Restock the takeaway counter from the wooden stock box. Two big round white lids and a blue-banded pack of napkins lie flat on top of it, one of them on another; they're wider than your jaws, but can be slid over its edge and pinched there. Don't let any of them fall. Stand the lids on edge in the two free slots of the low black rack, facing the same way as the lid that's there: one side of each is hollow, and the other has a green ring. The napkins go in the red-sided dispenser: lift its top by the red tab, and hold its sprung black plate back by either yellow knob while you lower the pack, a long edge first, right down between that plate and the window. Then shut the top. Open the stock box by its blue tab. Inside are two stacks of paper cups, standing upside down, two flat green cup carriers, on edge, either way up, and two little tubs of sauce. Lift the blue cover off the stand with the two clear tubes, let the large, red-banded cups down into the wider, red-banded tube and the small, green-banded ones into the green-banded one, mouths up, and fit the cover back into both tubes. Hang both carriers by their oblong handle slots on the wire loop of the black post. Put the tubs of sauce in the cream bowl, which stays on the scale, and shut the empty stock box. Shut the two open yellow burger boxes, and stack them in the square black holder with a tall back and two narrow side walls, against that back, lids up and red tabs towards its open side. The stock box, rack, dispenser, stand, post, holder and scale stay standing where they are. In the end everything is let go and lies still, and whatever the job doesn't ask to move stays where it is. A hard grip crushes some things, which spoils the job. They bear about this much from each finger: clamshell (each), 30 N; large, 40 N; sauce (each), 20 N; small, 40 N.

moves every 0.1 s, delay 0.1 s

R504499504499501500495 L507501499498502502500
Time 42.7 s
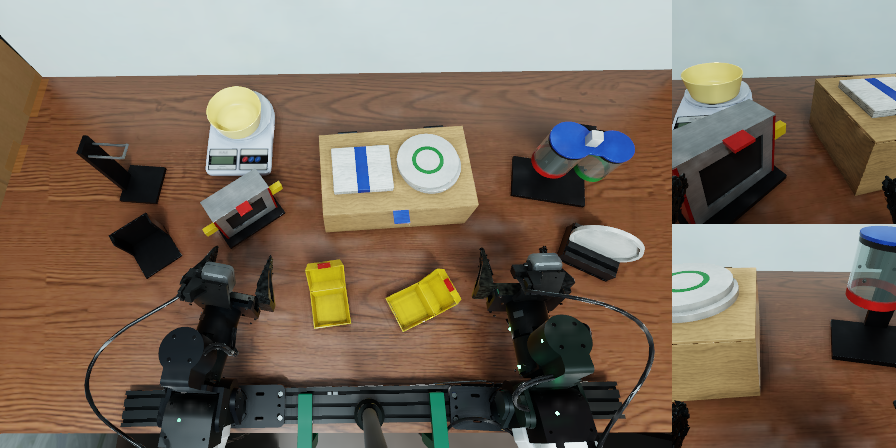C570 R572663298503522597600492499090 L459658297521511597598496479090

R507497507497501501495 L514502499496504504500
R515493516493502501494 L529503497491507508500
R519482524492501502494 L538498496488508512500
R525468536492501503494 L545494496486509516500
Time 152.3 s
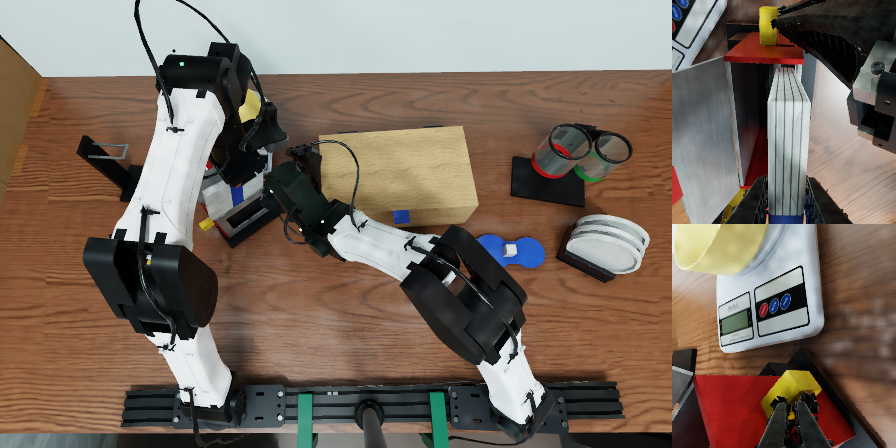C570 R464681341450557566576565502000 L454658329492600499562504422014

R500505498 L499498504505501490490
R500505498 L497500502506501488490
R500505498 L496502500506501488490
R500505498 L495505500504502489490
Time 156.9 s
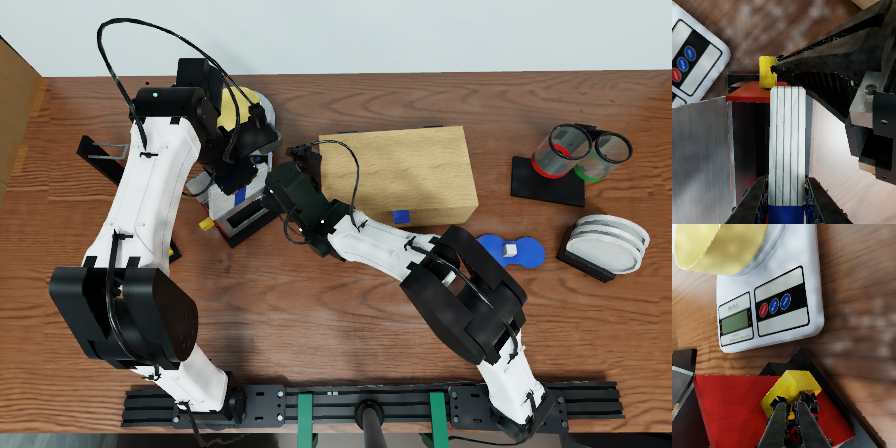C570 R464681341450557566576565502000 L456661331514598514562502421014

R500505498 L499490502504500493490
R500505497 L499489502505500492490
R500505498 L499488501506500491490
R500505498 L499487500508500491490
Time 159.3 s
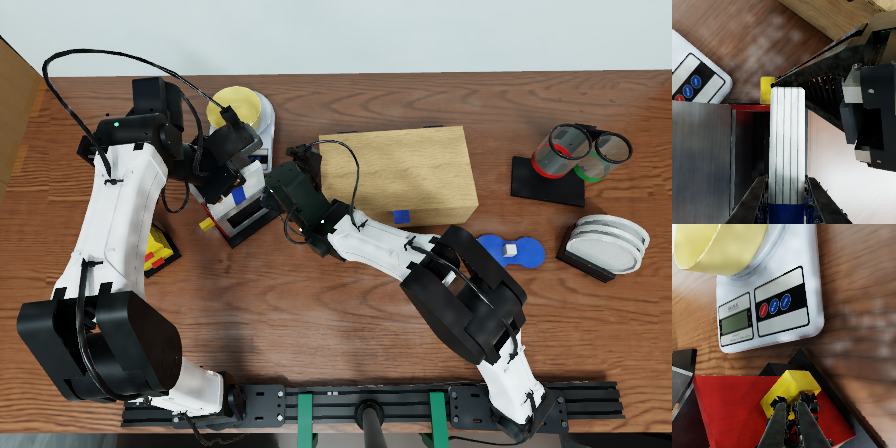C570 R464681341450557566576565502000 L455659331536589527562499421014

R500505497 L498495500
R500505497 L499495500
R500505497 L499495500
R500505497 L498496499502500500490
R500505497 L498497499
R500505498 L498500499503499498490
R500505497 L498502498503499497490
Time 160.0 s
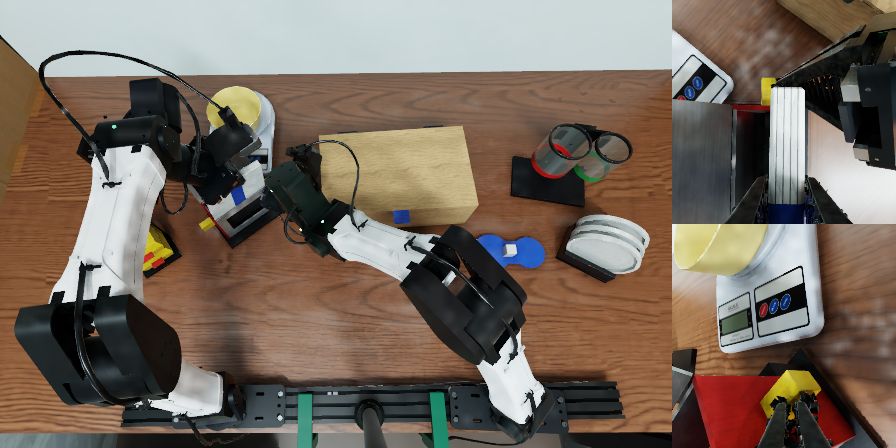C570 R464681341450557566576565502000 L455659330537589528562500421014

R500505497 L497505498503499496490
R500505497 L497508498502499496490
R500505497 L497512499501499497490
R500505497 L497514499
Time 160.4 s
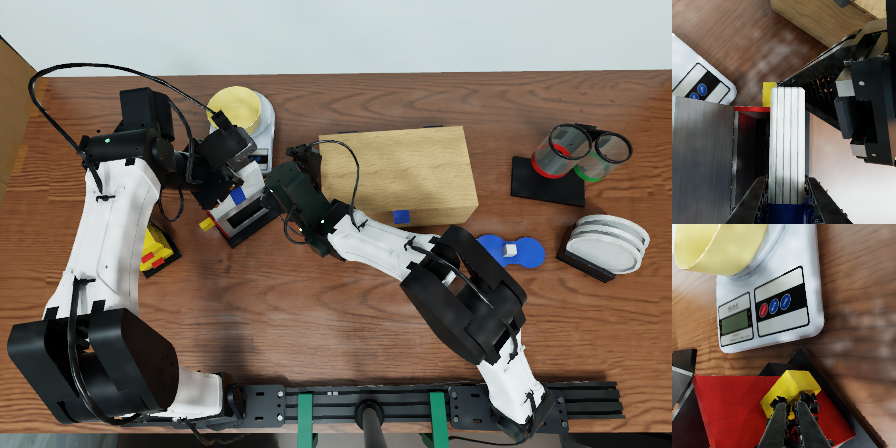C570 R464681341450557566576565502000 L454658330540585533562502421014

R500505497 L497516499
R500505498 L497517500
R500505497 L497518500498499500490
R500505498 L498518500
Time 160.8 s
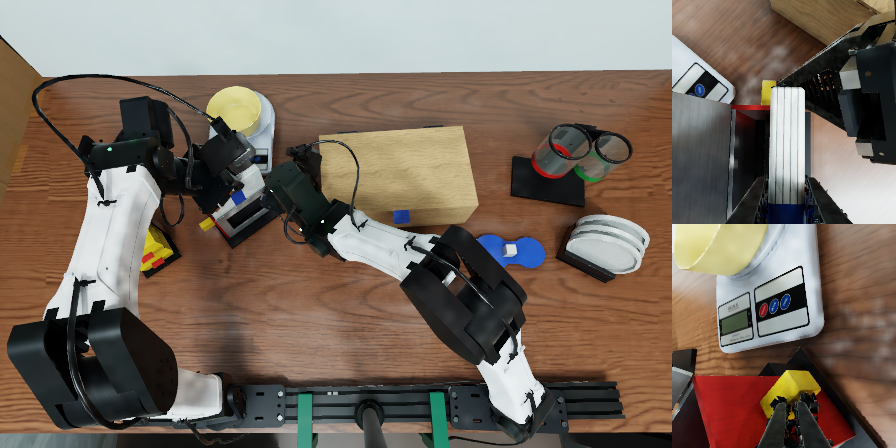C570 R464681341450557566576565502000 L454661329542584535562502421014

R500505497 L498516500497499500490
R500505497 L498516500497499500490
R500505498 L498517500497499500490
R500505498 L498518500497499500490
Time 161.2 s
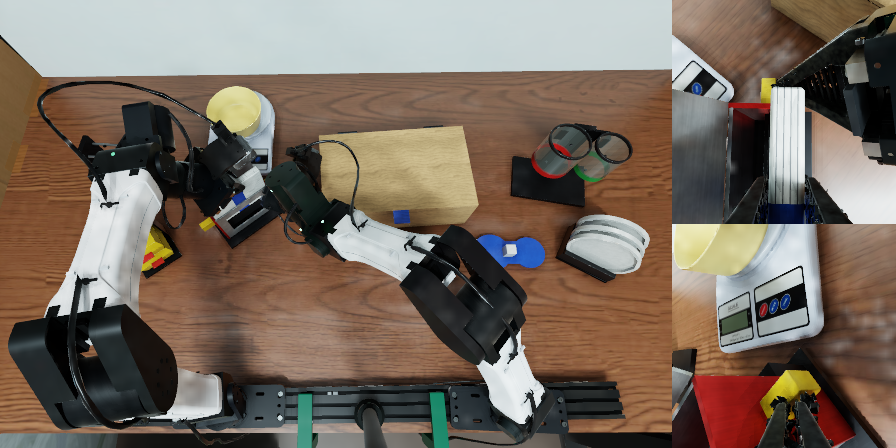C570 R464681341450557566576565502000 L454663329542584535562502421014

R500505498 L498516500497499501490
R500505498 L498516500497499501490
R500505498 L498515499497499501490
R500505498 L498513500497499501490
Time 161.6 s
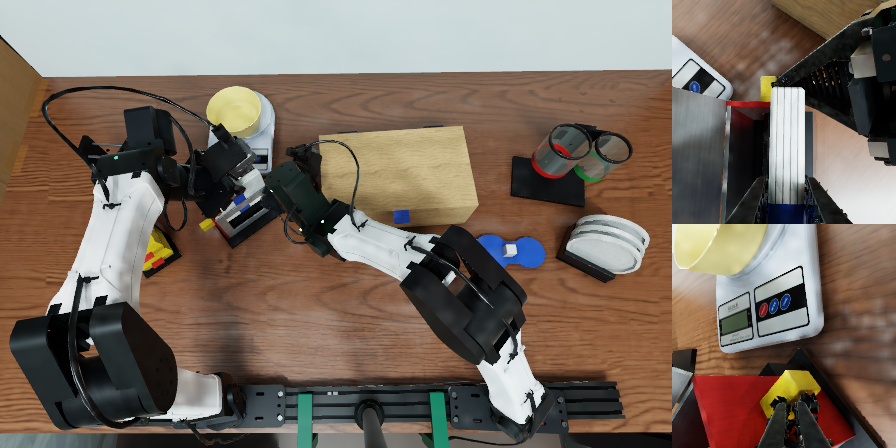C570 R464681341450557566576565502000 L454665329542583536562502422014

R500505498 L498512500496499501490
R500505498 L498511500496499501490
R500504498 L498511500496499501490
R500505498 L498511500497499501490
R500504498 L498511500497499501490
R500505498 L498511500496499501490
R500505498 L498511500497499501490
R500505498 L498509499497499501490
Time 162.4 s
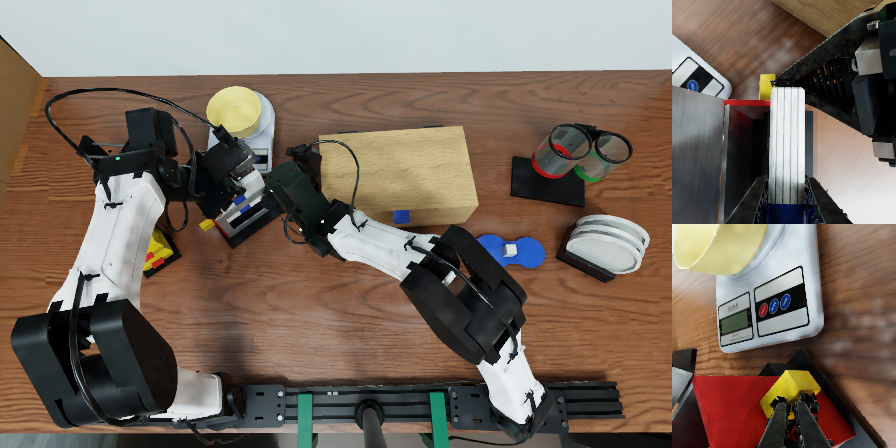C570 R464681341450557566576565502000 L453666329542584535562501422014

R500504498 L499504499
R500504498 L499502499
R500504498 L499502499
R500504498 L499502499
R500504498
R500504498
R500504498
R500504498 L500503499
R500504498 L500505500
R500505498 L500508499
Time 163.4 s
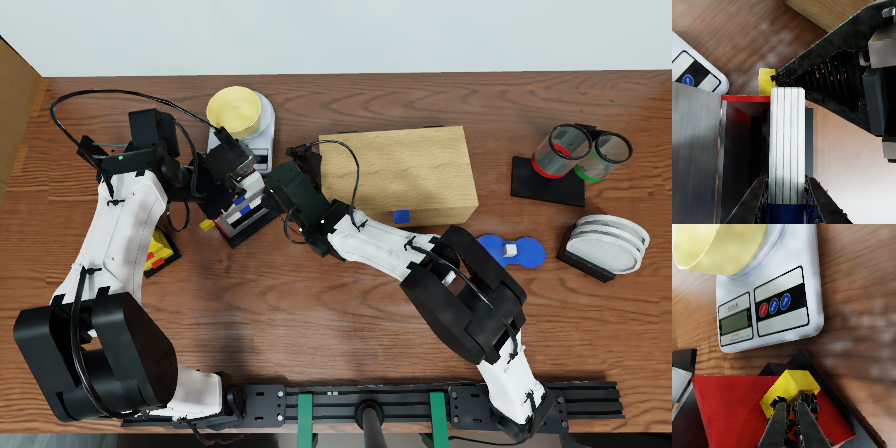C570 R464681341450557566576565502000 L453668329542584534563500422014

R500505498 L500510499
R500505498 L500511499
R500504498 L500510499
R500504498 L500511499
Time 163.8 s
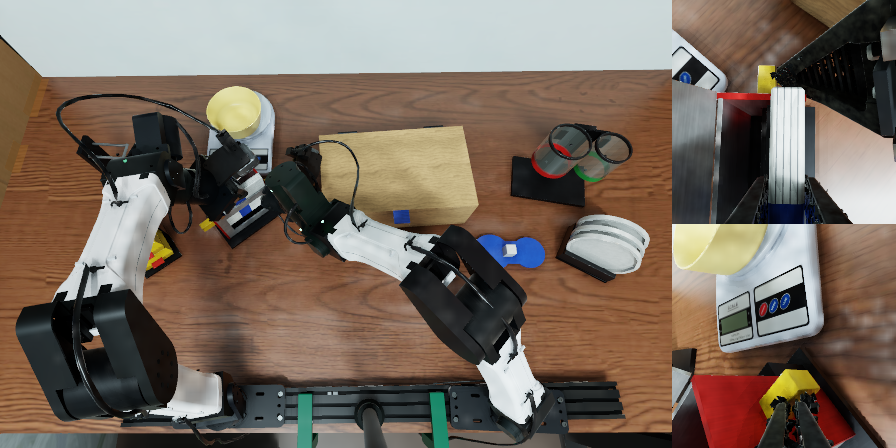C570 R464681341450557566576565502000 L453670329542584534563500422014

R500504498 L500509499
R500504498 L500507499
R500504498 L500504499
R500504498 L500504499
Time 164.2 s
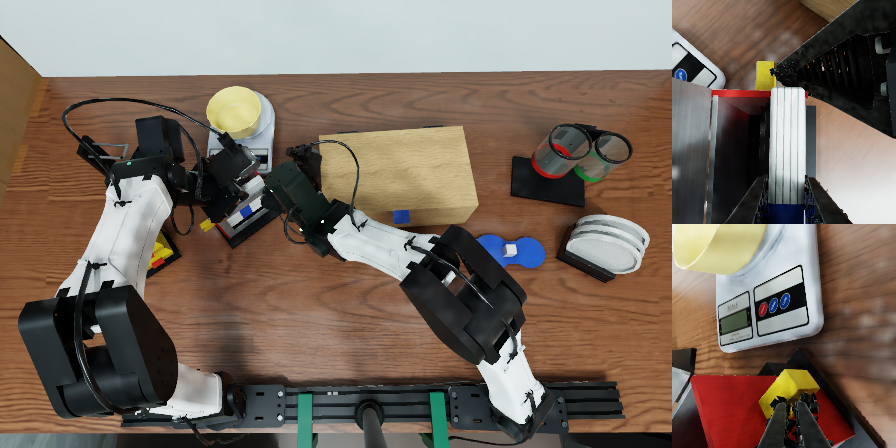C570 R464681341450557566576565502000 L453672330541584534563500422014

R500504498 L500503499500500500515
R501504498 L500503499500500500515
R501504498 L499502500500500500512
R500504498 L498495506504502501500
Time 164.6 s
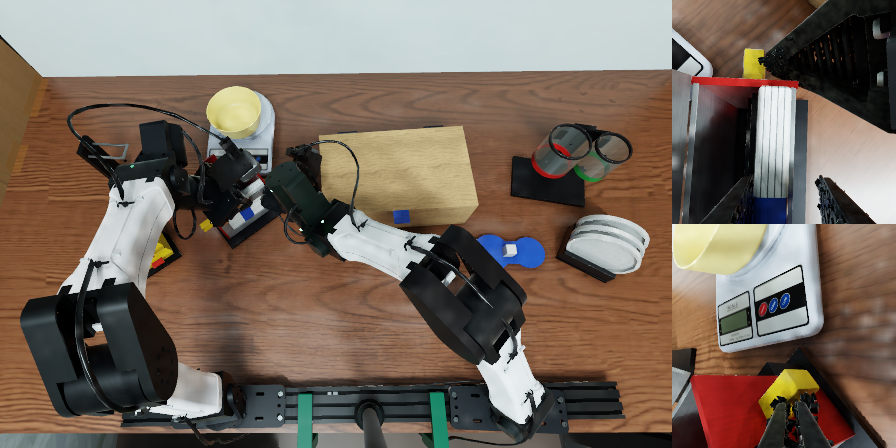C570 R464681341450557566576565502000 L454674328542585531564497423027

R500504498 L498495506504502502500
R501504498 L498495505504502502500
R501504498 L498495504503502502500
R501504498 L498496504503502501500
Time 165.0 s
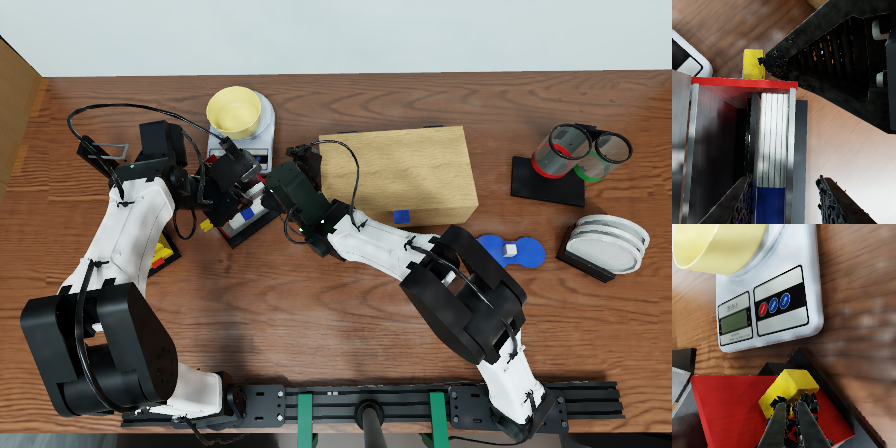C570 R464681341450557566576565502000 L454674328542585531564497423028

R501504498 L498496504503501501500
R501504498 L498496504
R501504499 L499496504
R501504499 L499496504
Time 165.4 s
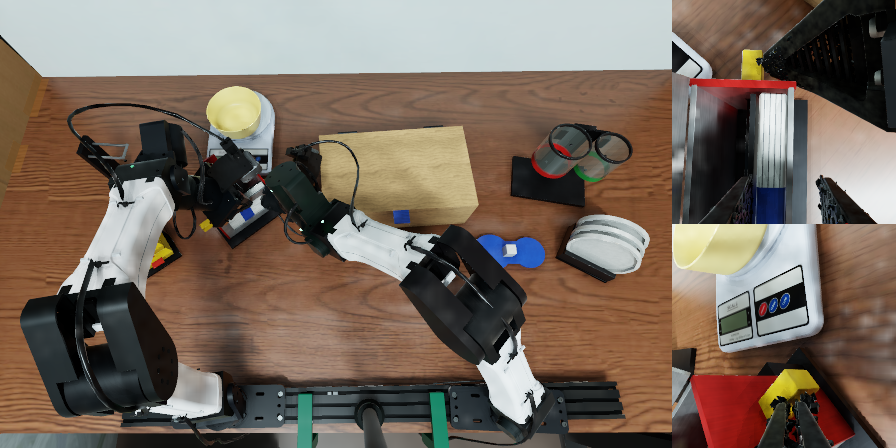C570 R464681341450557566576565502000 L454674328542585531563498422028

R501504498 L499496503
R500504498 L499496503
R501504498 L499496503
R501504499 L499496502
R501504498 L499497502
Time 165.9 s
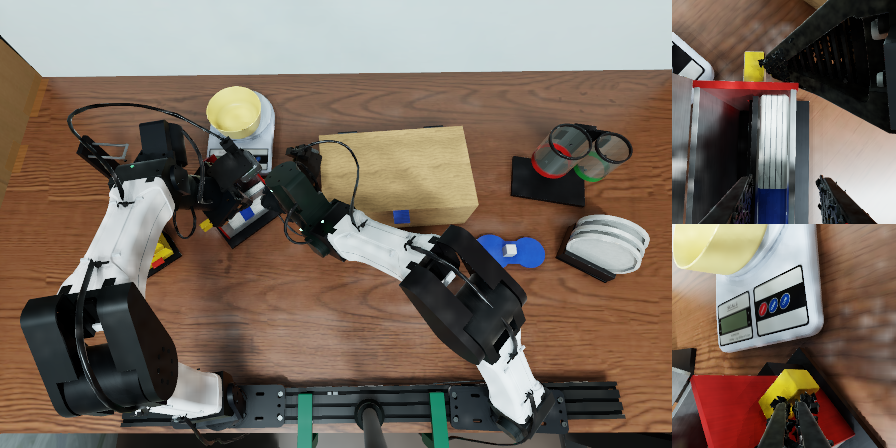C570 R464681341450557566576565502000 L454674328542585532563498422028

R501504498 L499497502
R501504498 L499497501
R501504498 L499498501
R501504498
R500504498
R501504496 L499493500
R501503493 L499487499
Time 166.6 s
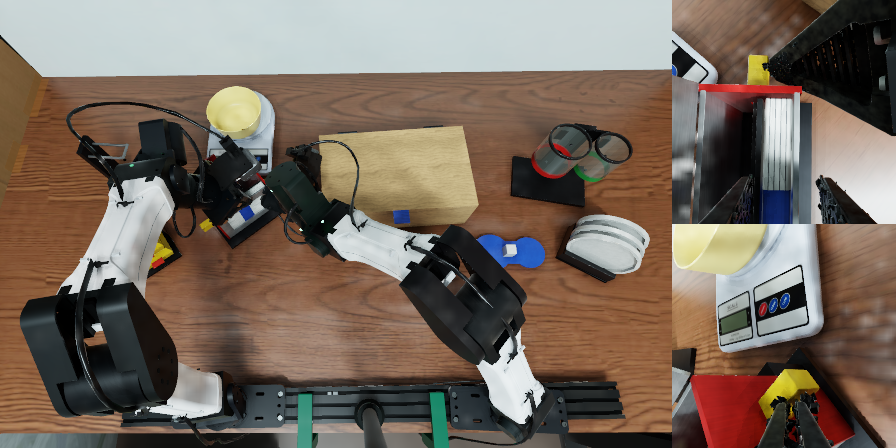C570 R464681341450557566576565502000 L454673329542585533563499422028

R505502489 L499473500498496500500
R510500485 L498462501497491500500
R516493479 L491455509496475501514
R516476478 L485456513493462502514
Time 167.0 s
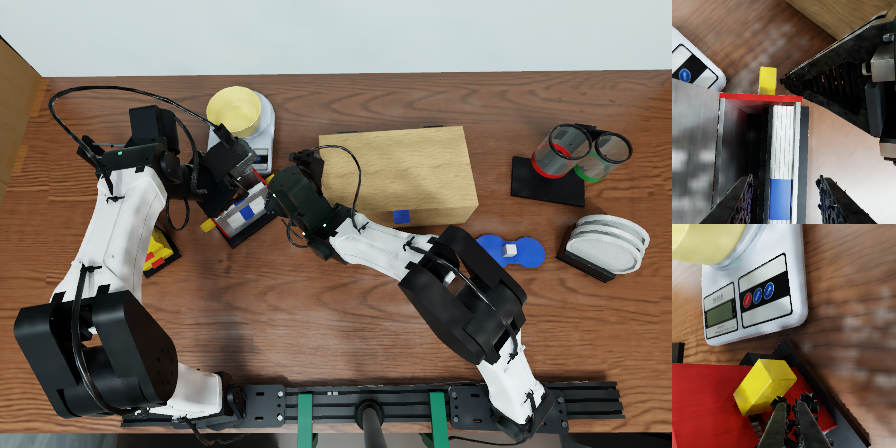C570 R466685338450559564577563502000 L453665330541585533567497425031

R524459478502502501500 L480467514488449501507
R528446479504503501500 L476478515485441500500
R547441483510505497540 L473489515484436500500
R561440486516506493540 L471499517482434500500
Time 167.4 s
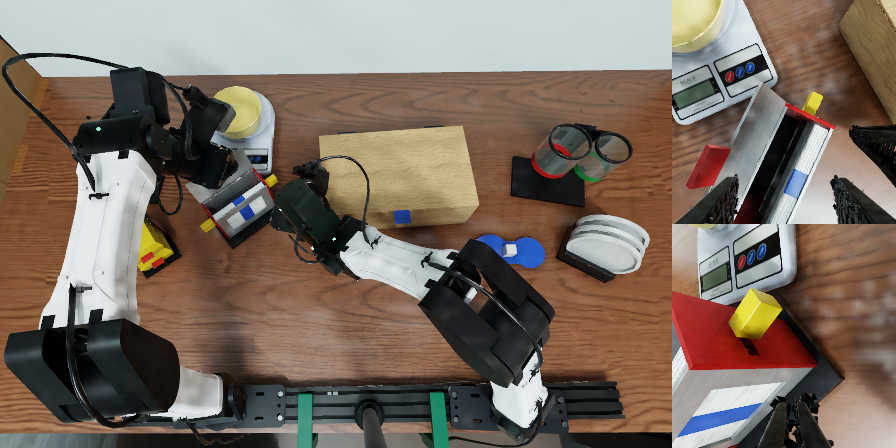C570 R470681329450562560579561503009 L449650336523588542592494462041

R576447485521505486538 L469513517481433500500
R583453485524505481517 L467518518482432501500
R590465481524505477508 L470527516484439502500
R602479485524510472500 L473535515486445503500
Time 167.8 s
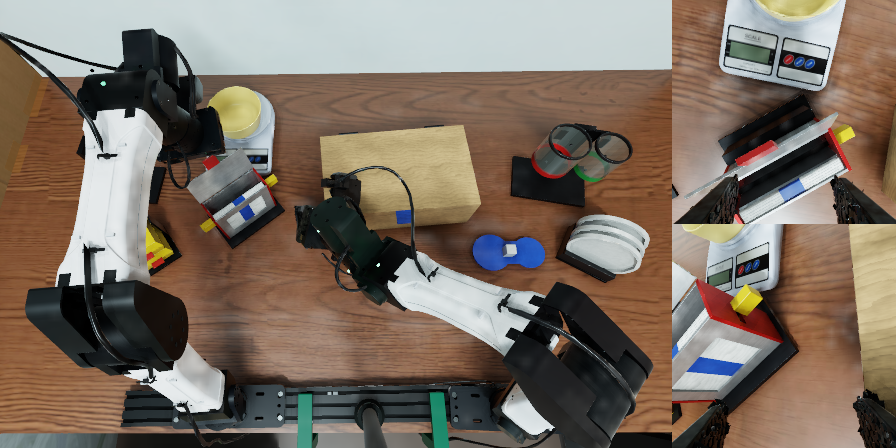C570 R488671319454559567585551514054 L441649342501595532597491524041

R599489481523509471500 L482541506489461503500
R587485476523506473500 L489544500491475502500
R569483481520505479500 L499534490493486502500
R555485487517505483500 L506530481493493502500
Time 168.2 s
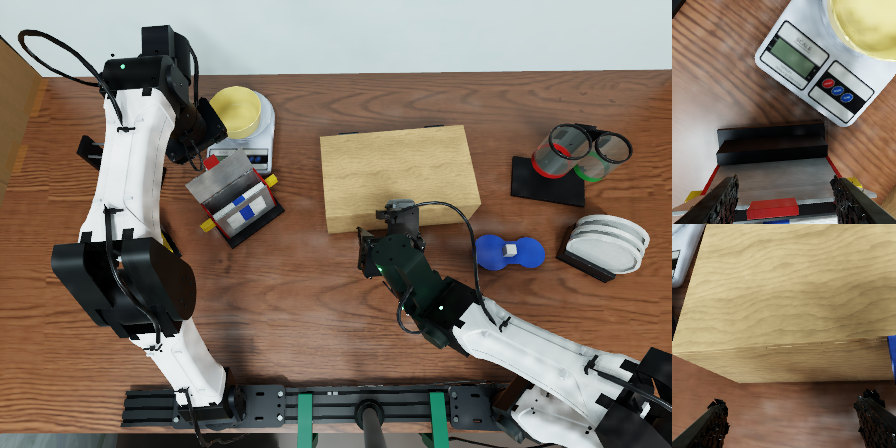C570 R517674310474557578596521516054 L437658345491597523581493558041

R534483496513504490500 L512523475494496503500
R521483500510504495500 L514510472497497504500
R513481503508504499500 L515500471500498505500
R511482503507504501500 L514501472502498505500
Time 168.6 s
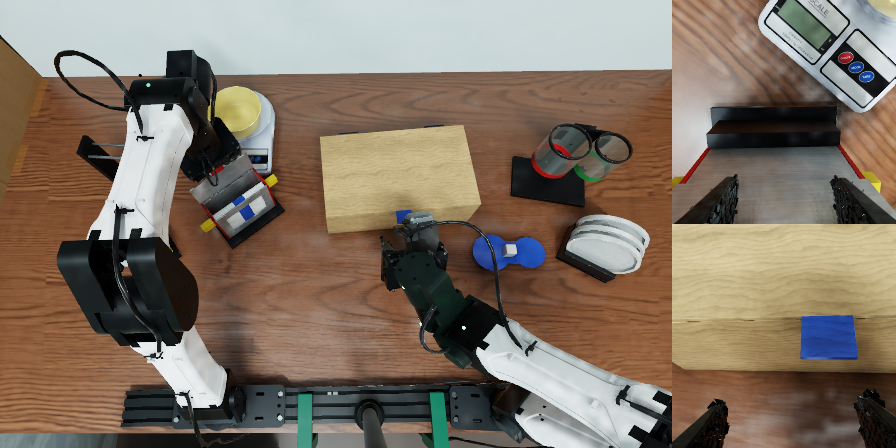C570 R526674308481554582598508518054 L442665339491598519579496561041

R510481502507504502500 L512508473502498506500
R510482502507504502500 L510513473502497507500
R508484502506504502500 L507517477502497507500
R505490502504503501500 L505519480502497507500
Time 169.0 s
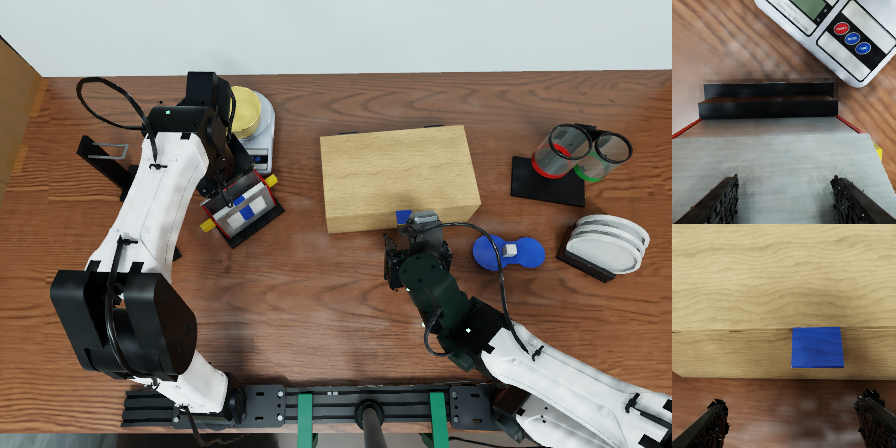C570 R527671308482551584598507517054 L447666333488596524580495560041

R503496501 L501520483501497507500
L498519485500497507500
L495515487500497507500
L495511489500498506500
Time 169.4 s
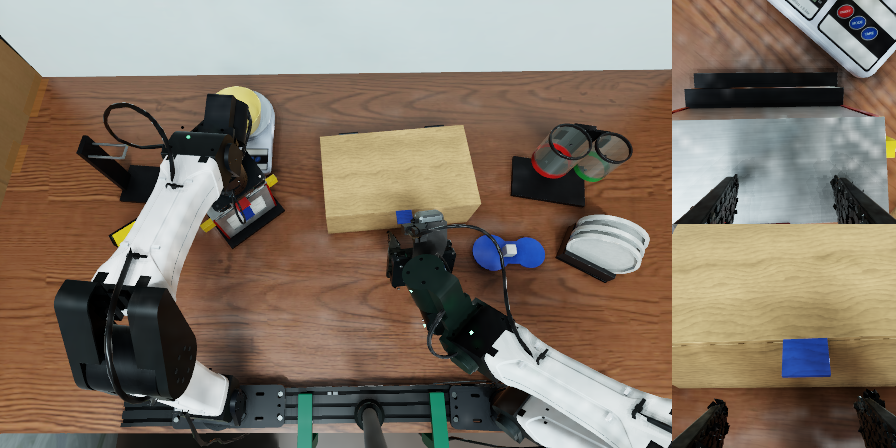C570 R529670309484549586599507515054 L450671331485595528579494561041

L494507490499498505500
L495505491499498505500
L495505491498498505500
L495505491498499504500
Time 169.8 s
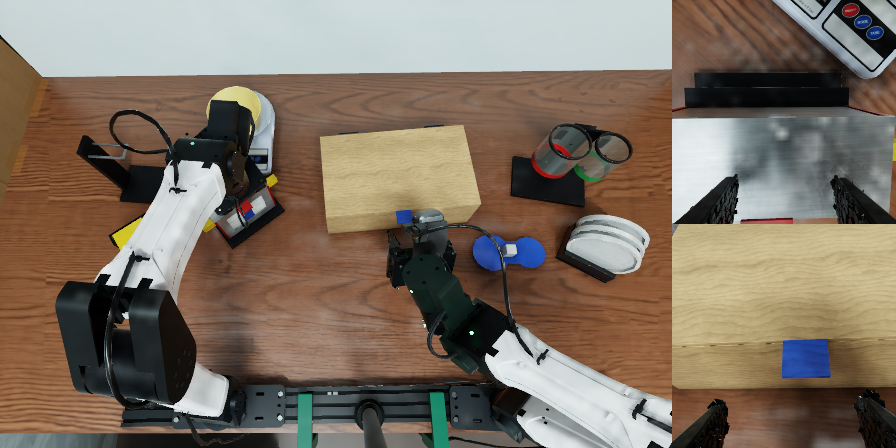C570 R529669309484549586599507515054 L450672330484594529579495561041

L495505491498499504500
L495505491498499504500
L495505493498499504500
L497504495498499502500
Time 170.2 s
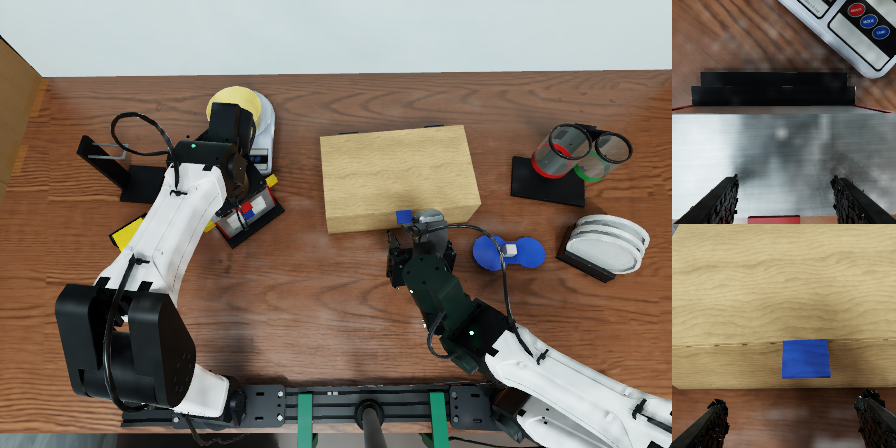C570 R529669309484549586599507515054 L449673329482594529579496561041

L498504496
L498504497
L499504497
L499504497
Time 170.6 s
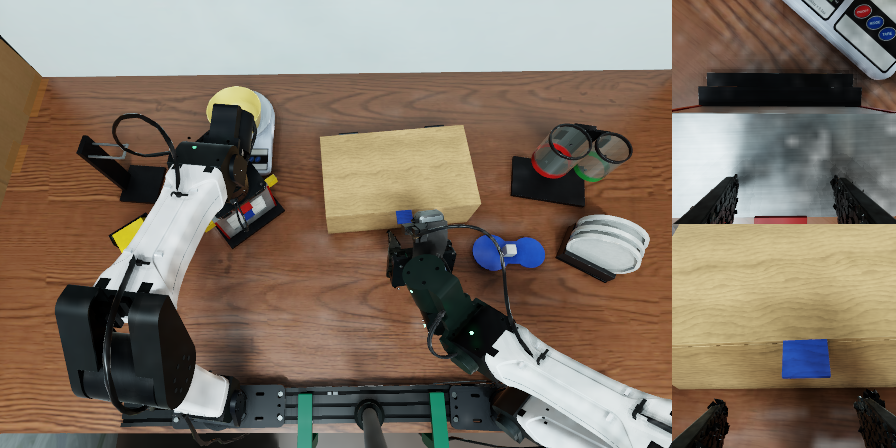C570 R529669309484549586599507515054 L448673329480594529579498562041

L499503498
L500503498
L500503498
L500503499
L500503499
L500503499
L500503499
L501503499
L501503499
L501503499
L501503499
L501503499
L500502499
R500502503499500499500 L500498499
R501505506498501499500 L501493500
R502511513496502497500 L501482500
R501516519494502495500 L501472501
R498513522494502495500 L502467508504500500500
R495507524496502496500 L502464516508500500500
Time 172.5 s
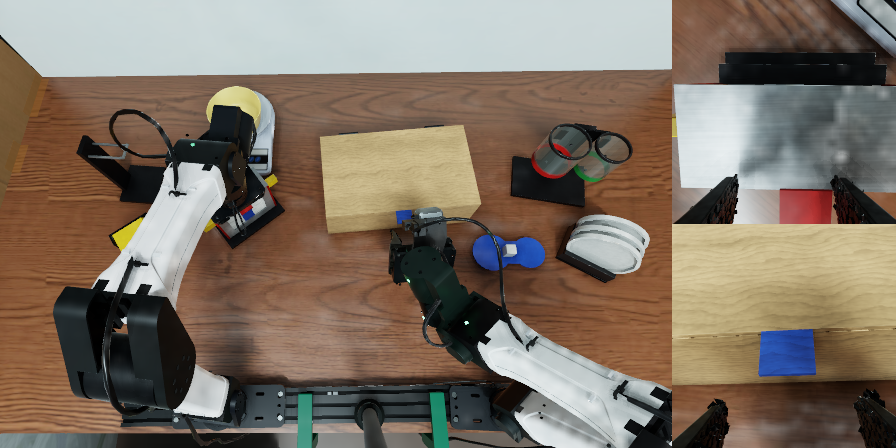C570 R531675311488554583599504512054 L448672324480596521578503562041

R494505521497502497500 L501470517509500500500
R495506518497502497500 L500475516508500500500
R496503513 L500478514508501500500
R496500511 L500478514508501500500
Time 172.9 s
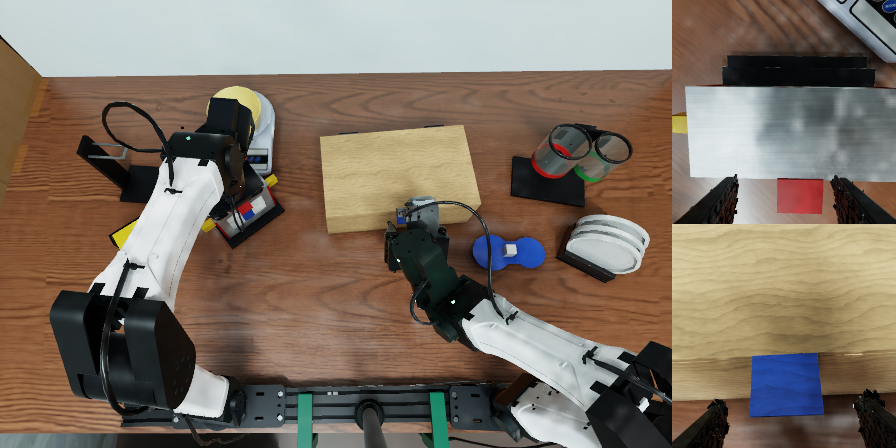C570 R530678316492558581600501509054 L448669325480596522578502562041

R496498508 L501479514507501500500
R496497507 L501479513507501500500
R496497507 L500482511506501500500
R496497507 L499488506504500500500
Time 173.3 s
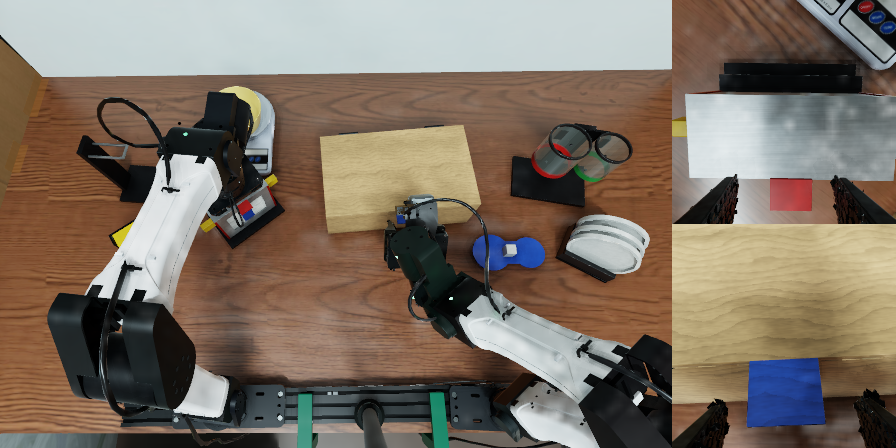C570 R530679317492558581600501509054 L449666327480595524578500562041

R496497507500500499495 L500492504503501501500
R497497505500500499495 L500494502
R499499502500500499494 L499495501
R501501500500500499494 L499495501
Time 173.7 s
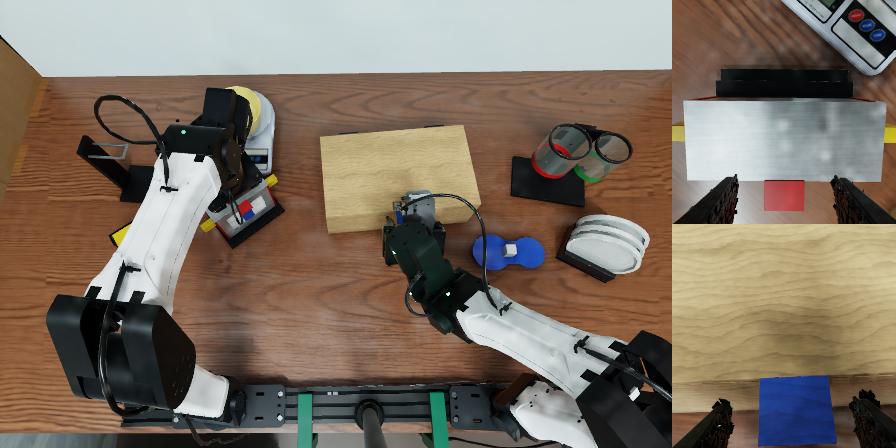C570 R529677319492558581600501509050 L449665328480595526578499562041

R501501500500500499494 L499495501
R501501500500500499494 L499496501
R501501500500500500494 L499497501
R501500500500501500494
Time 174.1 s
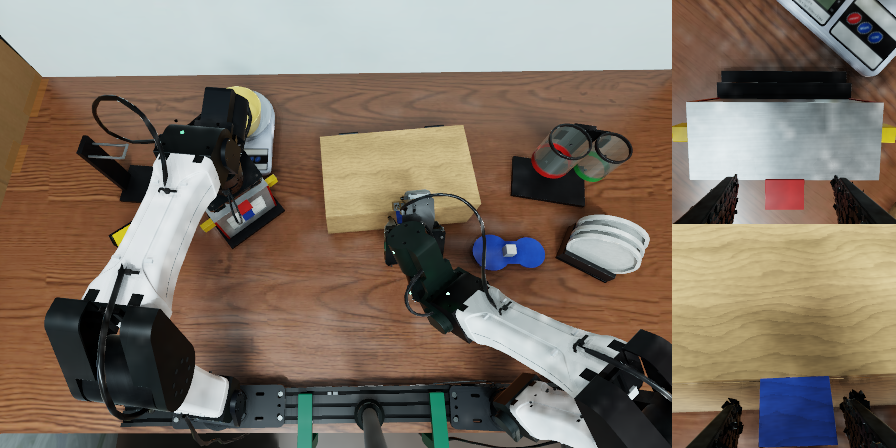C570 R529678319492558581600500509041 L448664328480594527579499562041

R501500500500501500494
R500500500500500500494
R500500500500500500494
R500500500500500500494
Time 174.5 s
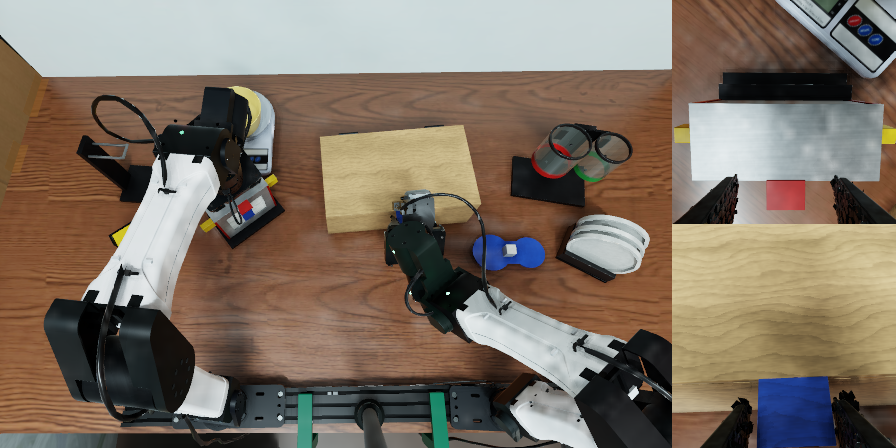C570 R529678319493558581600500509032 L448664328480594527579499562041

R500500500500500500494
R499500499500500500494
R499500499500500500495
R499500500500500500495
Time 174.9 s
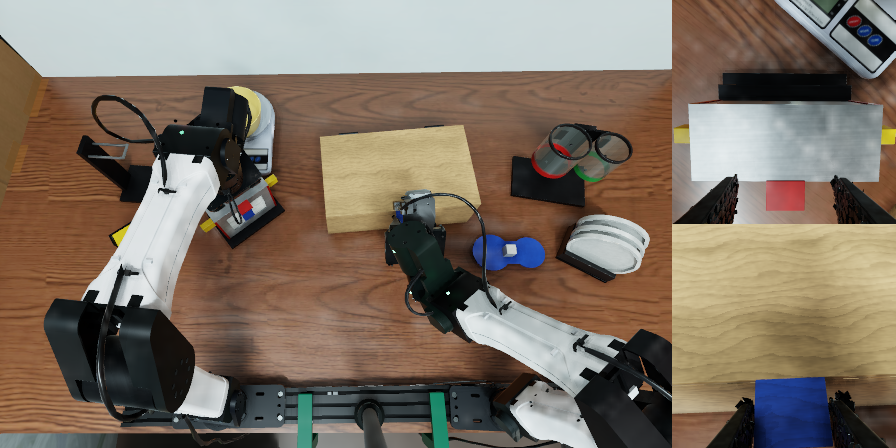C570 R530678319493558581600500509030 L448664328480594527579499562041

R500495500499500500507
R500491501
R499481501497500501500
R499471502496500501500
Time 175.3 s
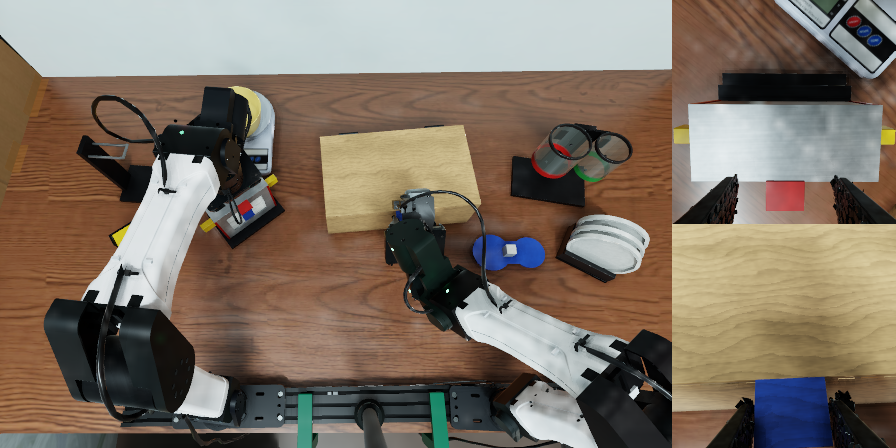C570 R530678319494561579600498509030 L448664328480594527579499562041

R498458506497500502500
R498450509498500503500
R498456509501500503500
R498451515503500504500
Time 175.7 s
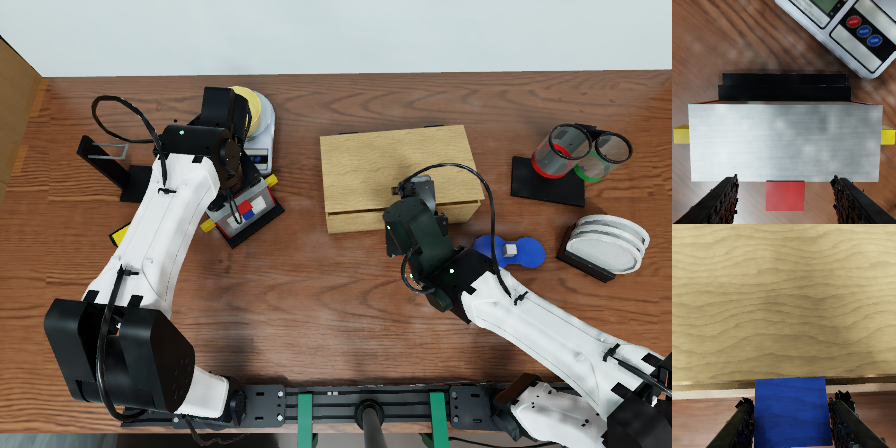C570 R530671319496570572600497509030 L448664328480594527579499562041

R498445519503500504500
R497439523504500504500
R497439529505500504500
R497444532504501503500
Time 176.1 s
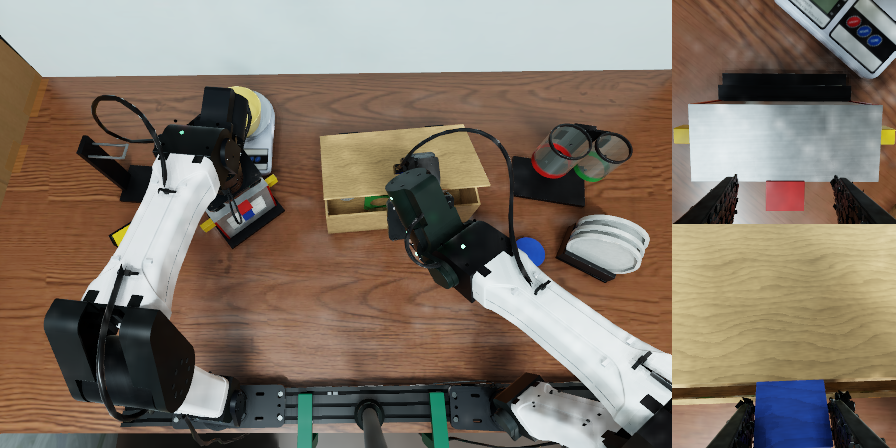C570 R529659322495573568600498509030 L448664328480594527579499562041

R497451532503500502500
R497455536504500502500
R496457539505501503500
R497462538505501502500
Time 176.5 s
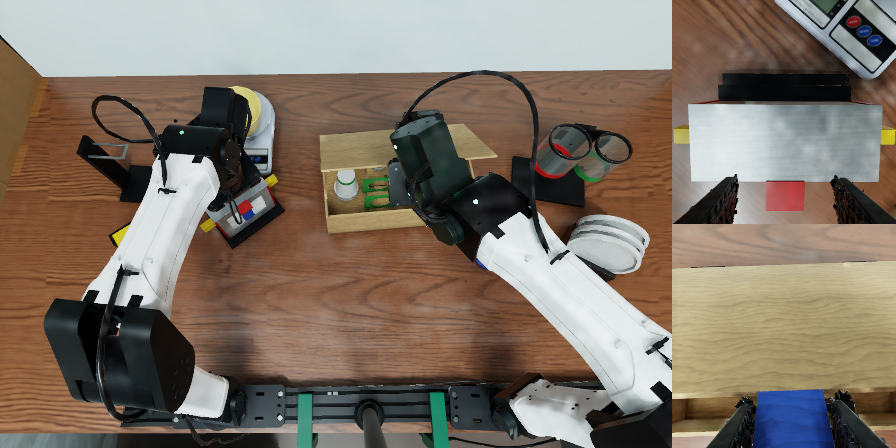C570 R529646331495574567600498510030 L448664328480594527579499562041

R496468538505500502500
R496471540505500502500
R497474540505500502500
R496479541506500501500
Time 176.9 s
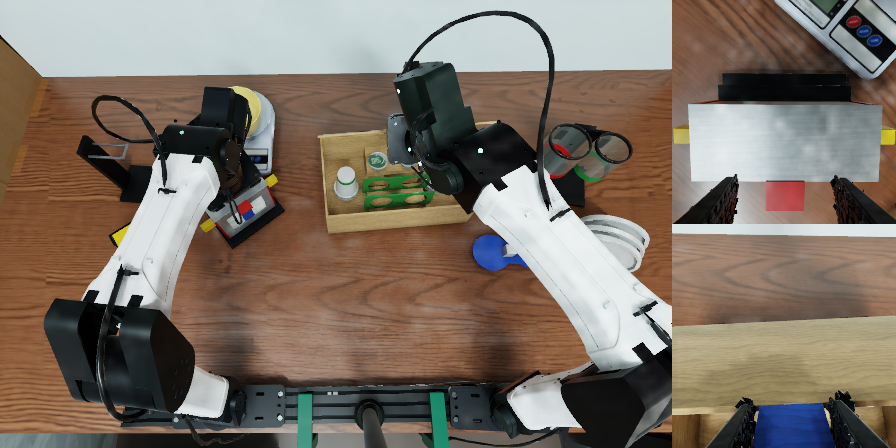C570 R528635344494571570600500509030 L448664328480594527579499562041

R496482542507500501500
R496485542508499501500
R496489543510499501500
R496492545511499501500
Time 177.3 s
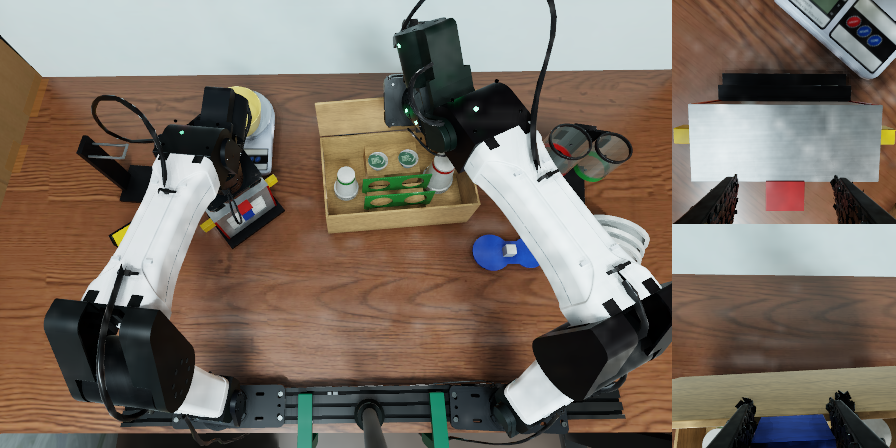C570 R526630357494566575600500508030 L448664328480594527579499562041

R496494543511499501500
R496498540510499500500
R497501536509499500500
R497502531508499501500
